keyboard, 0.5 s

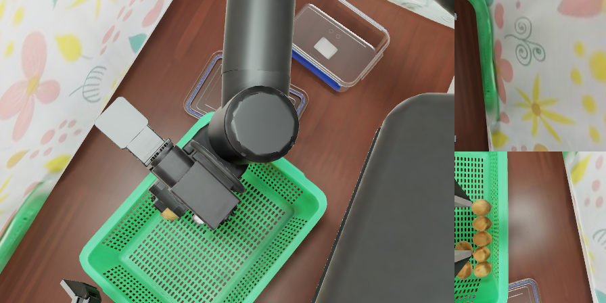R -75 668 102, -19 97 17, 66 0 75, 48. L -251 618 -86, -67 57 47, 57 0 82, 107. Camera 840, 0 98 21, 100 0 0

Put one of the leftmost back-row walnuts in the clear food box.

R> a7 f79 s55 x2
